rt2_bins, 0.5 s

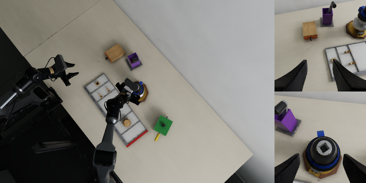R 424 11 156, 62 10 -78, 17 -99 0, 76. L 230 284 227, 73 -14 -67, -20 -98 -1, 45. Camera 278 -204 1387, 12 16 -98, 79 -61 0

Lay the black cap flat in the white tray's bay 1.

0 136 129 119 128 128 128 60 128 128 128 128 128 128 139
